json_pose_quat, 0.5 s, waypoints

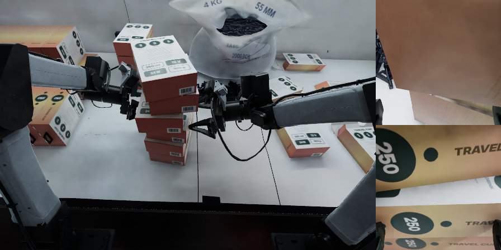R 328 -3 143, 13 94 -30, 99 -14 -1, 98. L 396 149 134, 15 -93 -32, -98 -18 7, 98. Camera -77 21 552, 66 0 -75, 2 -100 2
{"right": {"position": [0.328, -0.003, 0.143], "rotation": [0.390, -0.611, -0.527, -0.443], "gripper": 0.098}, "left": {"position": [0.396, 0.149, 0.134], "rotation": [0.394, 0.639, -0.502, 0.428], "gripper": 0.098}}

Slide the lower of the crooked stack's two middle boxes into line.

{"right": {"position": [0.314, 0.019, 0.167], "rotation": [0.396, -0.586, -0.536, -0.460]}, "left": {"position": [0.369, 0.135, 0.142], "rotation": [0.436, 0.608, -0.511, 0.424]}}
